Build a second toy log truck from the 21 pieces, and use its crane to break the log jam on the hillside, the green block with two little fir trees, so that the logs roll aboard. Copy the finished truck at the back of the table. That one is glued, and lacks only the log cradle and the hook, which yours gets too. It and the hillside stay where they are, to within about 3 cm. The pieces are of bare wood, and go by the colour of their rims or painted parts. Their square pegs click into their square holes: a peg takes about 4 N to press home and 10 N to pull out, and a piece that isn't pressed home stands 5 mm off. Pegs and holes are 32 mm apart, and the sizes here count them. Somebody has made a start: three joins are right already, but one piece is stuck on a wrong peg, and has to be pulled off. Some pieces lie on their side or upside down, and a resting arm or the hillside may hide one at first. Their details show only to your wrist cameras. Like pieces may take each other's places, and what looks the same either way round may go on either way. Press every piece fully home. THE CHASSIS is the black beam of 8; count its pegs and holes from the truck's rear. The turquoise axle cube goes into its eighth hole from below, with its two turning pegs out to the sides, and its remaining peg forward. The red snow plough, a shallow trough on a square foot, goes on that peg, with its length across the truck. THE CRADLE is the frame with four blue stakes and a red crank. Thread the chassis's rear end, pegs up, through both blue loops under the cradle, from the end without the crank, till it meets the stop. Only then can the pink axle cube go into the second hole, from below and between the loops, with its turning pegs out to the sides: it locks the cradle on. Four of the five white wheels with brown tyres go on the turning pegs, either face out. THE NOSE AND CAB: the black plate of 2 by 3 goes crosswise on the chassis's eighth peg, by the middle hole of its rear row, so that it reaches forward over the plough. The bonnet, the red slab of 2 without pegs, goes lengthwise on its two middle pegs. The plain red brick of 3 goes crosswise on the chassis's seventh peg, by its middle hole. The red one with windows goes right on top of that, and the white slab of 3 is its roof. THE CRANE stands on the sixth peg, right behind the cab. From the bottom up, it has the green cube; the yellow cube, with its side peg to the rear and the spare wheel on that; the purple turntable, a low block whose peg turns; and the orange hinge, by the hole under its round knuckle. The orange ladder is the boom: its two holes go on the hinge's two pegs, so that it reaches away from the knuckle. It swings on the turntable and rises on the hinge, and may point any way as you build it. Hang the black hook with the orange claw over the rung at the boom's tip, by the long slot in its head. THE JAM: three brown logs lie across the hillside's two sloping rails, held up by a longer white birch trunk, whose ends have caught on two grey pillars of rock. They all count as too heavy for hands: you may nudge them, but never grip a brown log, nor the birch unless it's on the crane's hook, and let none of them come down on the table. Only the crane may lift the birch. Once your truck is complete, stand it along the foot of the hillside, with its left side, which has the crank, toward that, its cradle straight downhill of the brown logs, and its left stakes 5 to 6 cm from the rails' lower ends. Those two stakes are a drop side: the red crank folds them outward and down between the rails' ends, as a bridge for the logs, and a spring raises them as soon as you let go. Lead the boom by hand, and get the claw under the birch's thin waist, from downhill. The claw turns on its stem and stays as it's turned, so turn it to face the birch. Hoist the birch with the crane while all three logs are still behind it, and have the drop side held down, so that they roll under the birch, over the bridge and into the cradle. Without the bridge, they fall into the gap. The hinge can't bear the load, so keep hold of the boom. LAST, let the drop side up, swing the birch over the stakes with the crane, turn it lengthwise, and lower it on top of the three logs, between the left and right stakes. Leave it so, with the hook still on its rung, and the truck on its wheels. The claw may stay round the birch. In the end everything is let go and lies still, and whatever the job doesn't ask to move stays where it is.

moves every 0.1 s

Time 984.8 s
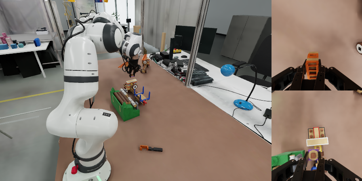C533 R492632507490597520591501541030e461532385 L475661653488596477590500456032e404534603

R507516514504494502490
R508513515505496501490
R508509515505497501490
R508509515505498501490
R508510515505497502490
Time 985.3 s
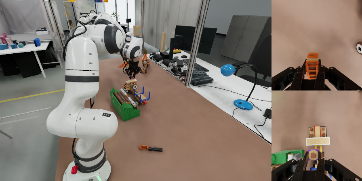C533 R492637506488597519589502546030e462534386 L475661653488596477590500456032e404534603

R509511515505497502490
R509510515505498501490
R509508516505499501490
R507505516506499501490
R507504516506499501490
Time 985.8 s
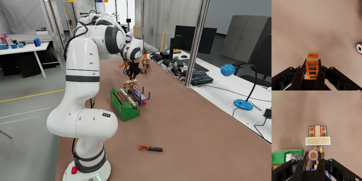C533 R493639506488597519588502548030e462534387 L475661653488596477590500456032e404534603

R507503515505499501490
R507503515505500501490
R507502515505500501490
R507502515505500501490
R507502515505500501490
R507502514505500501490
R507502514505500501490
R507503512504499501490
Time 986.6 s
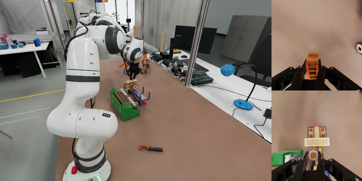C533 R493639507488597521588501548030e462535387 L475661653488596477590500456032e404534603

R506503511503499501490
R505502511503499501490
R504502511503500501490
R504501511503500501490
R504501511503500501490
R505501511503500501490
R505501511503500501490
R505501511503500501490
R505501511503500501490
R505501511503500501490
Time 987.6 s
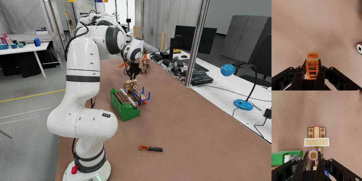C533 R493639507487597521588501548030e463535387 L475661653488596477590500456032e404534603

R505502510
R504501509
R502501507
R500500506
R500499505
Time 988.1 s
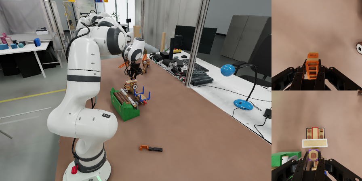C533 R494640509486596523588501548030e463536388 L475661653488596477590500456032e404534603

R500499504
R500499504
R500499504
R500499504
R501499503
R501499503
R501500503
R500500503
R500500502
R500500502
R500500502
R500500502
R500500502
R501500502
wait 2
